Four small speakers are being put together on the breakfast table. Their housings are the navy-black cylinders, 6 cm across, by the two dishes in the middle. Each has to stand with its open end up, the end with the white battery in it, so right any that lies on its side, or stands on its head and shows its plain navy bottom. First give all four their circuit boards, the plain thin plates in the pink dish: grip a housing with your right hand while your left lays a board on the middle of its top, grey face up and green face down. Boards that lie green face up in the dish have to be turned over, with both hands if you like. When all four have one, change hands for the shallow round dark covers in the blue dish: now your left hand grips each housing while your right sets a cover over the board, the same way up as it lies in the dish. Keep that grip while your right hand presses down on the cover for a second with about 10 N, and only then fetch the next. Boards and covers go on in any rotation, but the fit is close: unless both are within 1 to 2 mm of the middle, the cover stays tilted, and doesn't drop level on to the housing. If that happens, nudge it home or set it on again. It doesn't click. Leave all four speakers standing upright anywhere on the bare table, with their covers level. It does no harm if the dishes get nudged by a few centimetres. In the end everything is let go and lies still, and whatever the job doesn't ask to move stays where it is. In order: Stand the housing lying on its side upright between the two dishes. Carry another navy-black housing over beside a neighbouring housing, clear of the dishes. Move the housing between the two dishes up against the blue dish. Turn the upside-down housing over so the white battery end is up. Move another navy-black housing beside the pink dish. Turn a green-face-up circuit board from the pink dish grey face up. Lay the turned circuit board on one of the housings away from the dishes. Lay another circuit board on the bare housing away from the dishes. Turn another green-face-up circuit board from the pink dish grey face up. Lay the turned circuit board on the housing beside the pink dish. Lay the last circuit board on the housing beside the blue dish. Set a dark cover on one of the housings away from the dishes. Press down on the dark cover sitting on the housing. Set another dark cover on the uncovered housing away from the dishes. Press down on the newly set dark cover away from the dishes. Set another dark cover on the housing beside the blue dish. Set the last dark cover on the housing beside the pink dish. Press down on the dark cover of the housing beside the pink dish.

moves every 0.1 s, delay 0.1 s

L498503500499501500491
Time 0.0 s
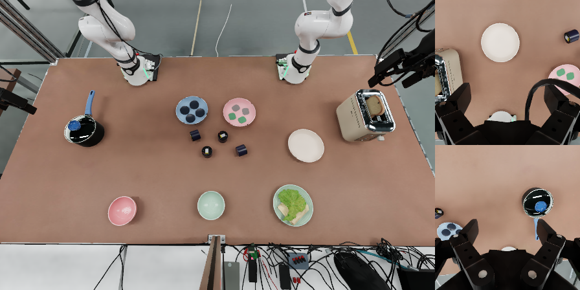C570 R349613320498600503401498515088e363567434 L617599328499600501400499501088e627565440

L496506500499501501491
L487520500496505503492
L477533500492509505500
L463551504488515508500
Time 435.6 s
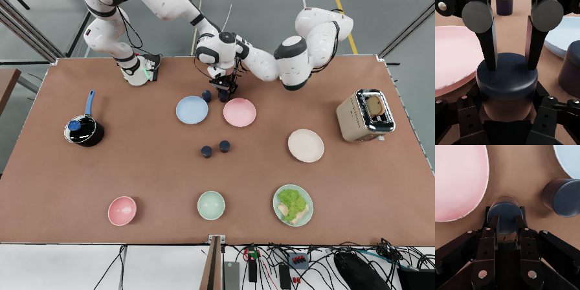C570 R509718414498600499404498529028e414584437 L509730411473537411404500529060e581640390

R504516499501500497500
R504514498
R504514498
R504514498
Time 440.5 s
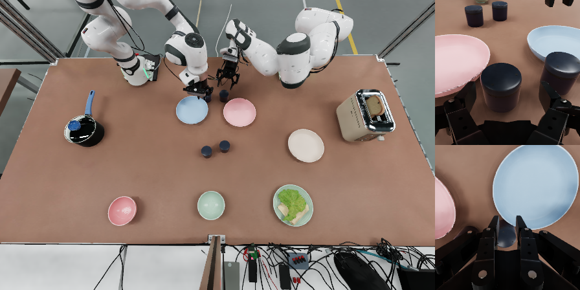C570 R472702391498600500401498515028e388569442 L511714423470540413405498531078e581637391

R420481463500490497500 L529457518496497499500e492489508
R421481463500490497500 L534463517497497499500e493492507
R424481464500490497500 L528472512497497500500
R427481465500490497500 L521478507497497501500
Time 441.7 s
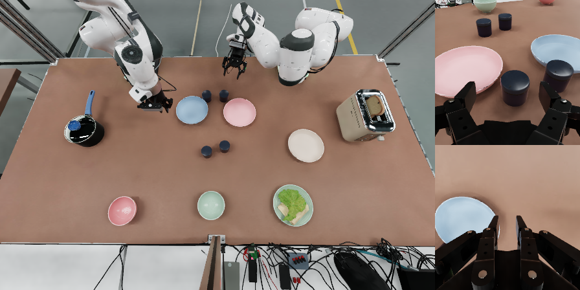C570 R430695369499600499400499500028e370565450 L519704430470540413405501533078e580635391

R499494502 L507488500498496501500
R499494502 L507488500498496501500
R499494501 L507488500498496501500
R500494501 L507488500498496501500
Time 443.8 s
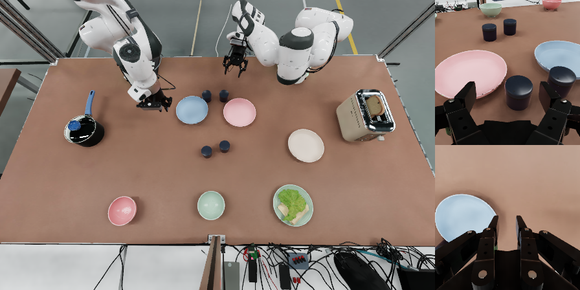C570 R429693369500600500400500498028e369565451 L521701429473538411404500529078e579634393

hold
hold
R500500500500500500540
R500500500500500500540
R500500500500500500540
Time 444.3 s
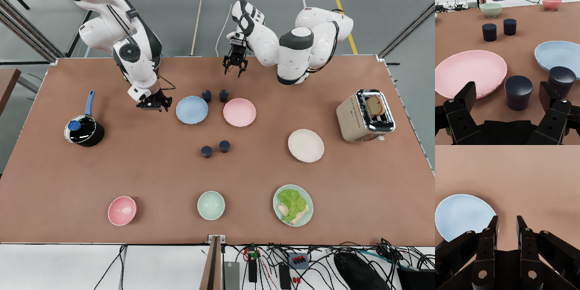C570 R429693369500600500400500498043e369565451 L521701429473538411404500529078e579634393

R500500500500500500537
R500500500500500500524
R500500500500500500511
hold
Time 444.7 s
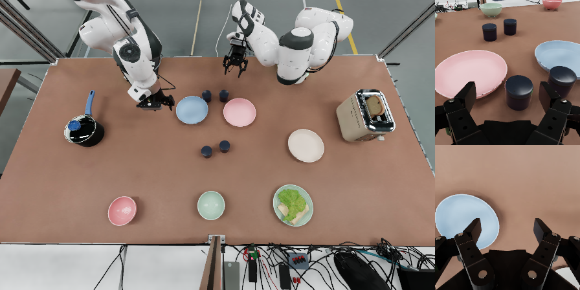C570 R429693369500600500400500498081e369565451 L521701429473538411404500529078e579634393

hold
hold
hold
hold
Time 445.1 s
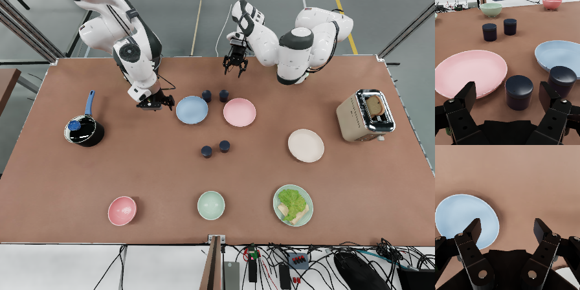C570 R429693369500600500400500498081e369565451 L521701429473538411404500529078e579634393

hold
hold
hold
hold
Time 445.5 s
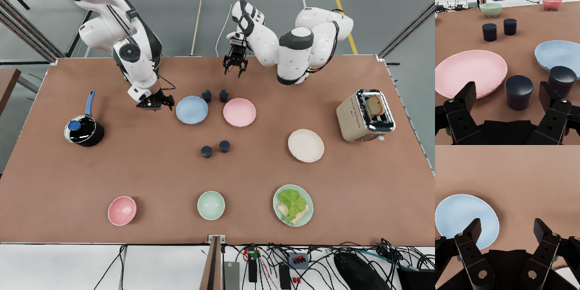C570 R429693369500600500400500498081e369565451 L521701429473538411404500529078e579634393

hold
hold
hold
hold
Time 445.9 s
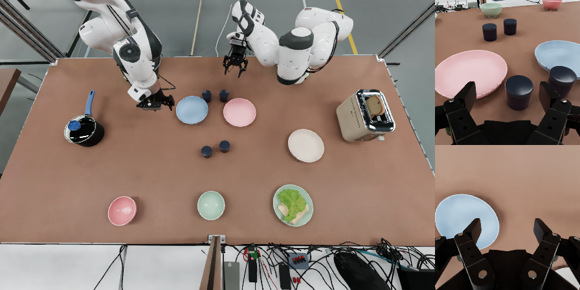C570 R429693369500600500400500498081e369565451 L521701429473538411404500529078e579634393

done
